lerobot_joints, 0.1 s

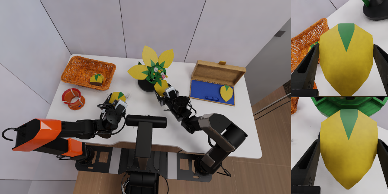R joints 44 99 -30 -61 -14 -7, 340 -67 147, 85 49 -17, 51 -85 12, 73. L joints -70 75 -36 -12 62 9, 237 149 182, 95 -8 -30, -23 -82 -52, 73. Camera -106 -4 889, 46 2 -89, 8 -100 1
{"right_j1.pos": 43.5, "right_j2.pos": 98.9, "right_j3.pos": -30.3, "right_j4.pos": -61.1, "right_j5.pos": -13.8, "right_j6.pos": -6.6, "right_grip.pos": 76, "left_j1.pos": -70.2, "left_j2.pos": 75.2, "left_j3.pos": -36.0, "left_j4.pos": -12.0, "left_j5.pos": 61.6, "left_j6.pos": 8.7, "left_grip.pos": 76}

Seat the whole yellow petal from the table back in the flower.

{"right_j1.pos": 43.7, "right_j2.pos": 99.2, "right_j3.pos": -30.2, "right_j4.pos": -61.4, "right_j5.pos": -14.1, "right_j6.pos": -6.4, "right_grip.pos": 92, "left_j1.pos": -69.2, "left_j2.pos": 81.7, "left_j3.pos": -40.1, "left_j4.pos": -16.2, "left_j5.pos": 60.5, "left_j6.pos": 11.1, "left_grip.pos": 62}
